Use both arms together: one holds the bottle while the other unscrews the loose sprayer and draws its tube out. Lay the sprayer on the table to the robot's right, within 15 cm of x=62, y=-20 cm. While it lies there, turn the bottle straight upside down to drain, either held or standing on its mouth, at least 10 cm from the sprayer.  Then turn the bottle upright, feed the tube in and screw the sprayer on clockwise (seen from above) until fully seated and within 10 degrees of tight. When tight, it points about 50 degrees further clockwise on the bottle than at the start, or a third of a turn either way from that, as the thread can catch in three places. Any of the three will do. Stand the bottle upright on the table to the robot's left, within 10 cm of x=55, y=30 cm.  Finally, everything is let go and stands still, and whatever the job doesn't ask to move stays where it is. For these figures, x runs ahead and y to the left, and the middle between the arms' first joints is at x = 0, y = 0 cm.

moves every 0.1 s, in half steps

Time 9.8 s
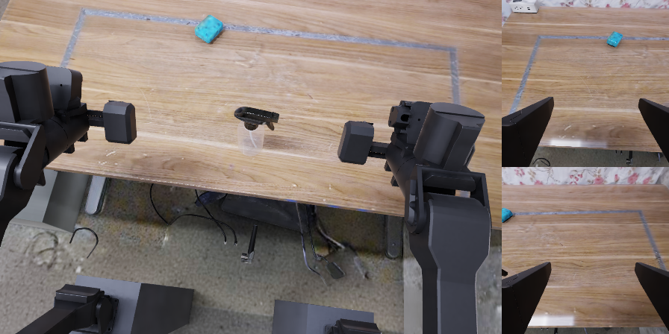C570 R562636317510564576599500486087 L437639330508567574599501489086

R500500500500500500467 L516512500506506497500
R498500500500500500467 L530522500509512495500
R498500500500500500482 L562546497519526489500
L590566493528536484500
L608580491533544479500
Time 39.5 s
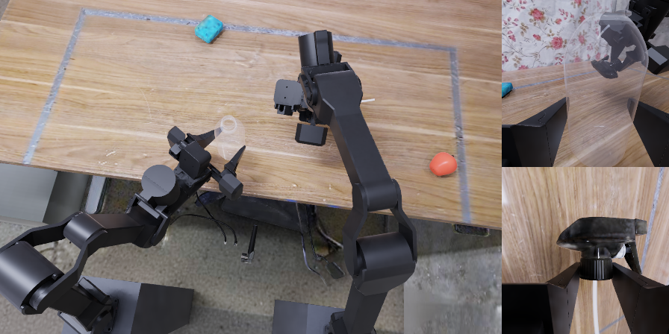C570 R538672352512586549519449584022 L496672327568506573573500432055

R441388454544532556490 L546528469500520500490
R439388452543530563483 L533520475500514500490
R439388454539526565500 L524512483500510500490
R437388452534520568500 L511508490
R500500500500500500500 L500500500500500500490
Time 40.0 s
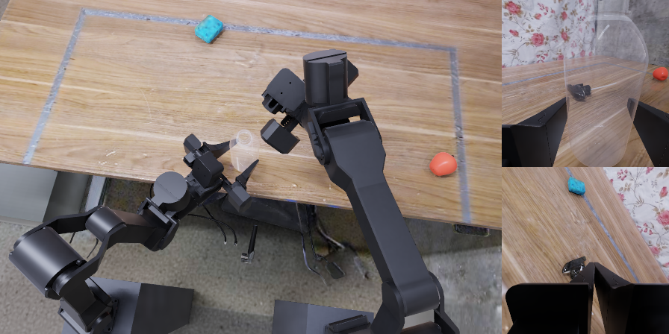C570 R524646342487566574562447558000 L503676323574507566567500425055

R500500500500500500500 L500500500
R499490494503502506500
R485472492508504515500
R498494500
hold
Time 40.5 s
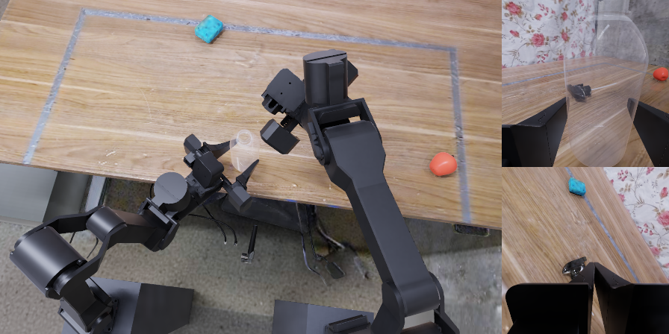C570 R524646341487566574562447559000 L503676323574506567567500426055

hold
hold
R502502502498502498540
R503506504497502496540
R506532513486502488535
R511558523475504477514
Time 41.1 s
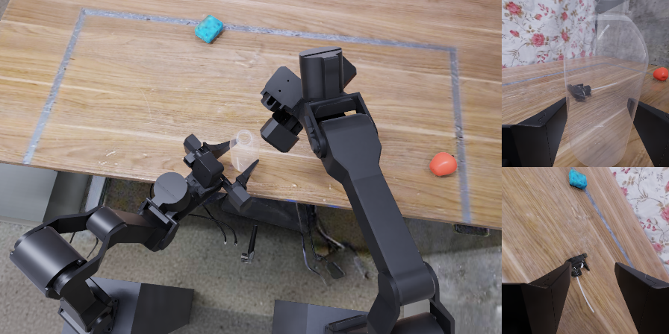C570 R525650343492571569560448561045 L503676323574506567567500426055

R517582532463506465500
R521594535458506457500
R523600537455504454500
R523600537453502454500
R523596533460500459500
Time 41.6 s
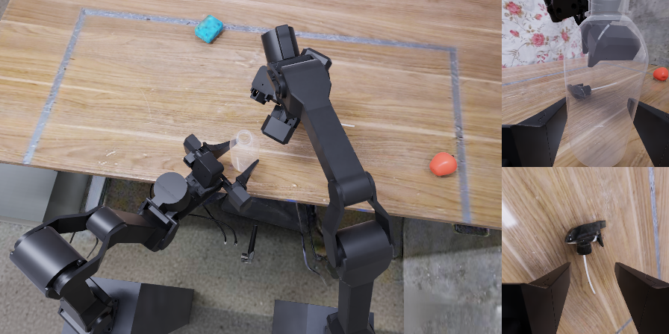C570 R530675351524589538544455578045 L503676323574506567567500426055

R521592531465498465500
R513568522477498477500
R508544513488500488500
R503520508
R501506504
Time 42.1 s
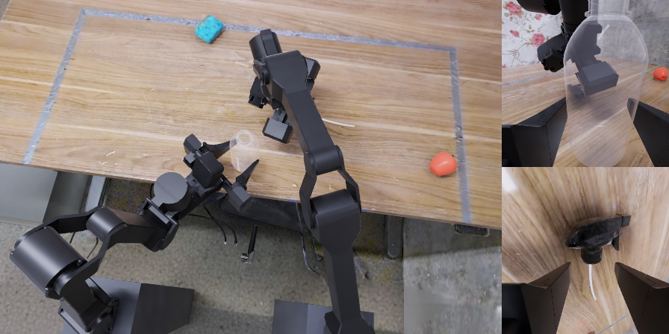C570 R533688355537589526537461584045 L503676323574506567567500426055

hold
hold
hold
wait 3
R504506499498500502500
R504512501
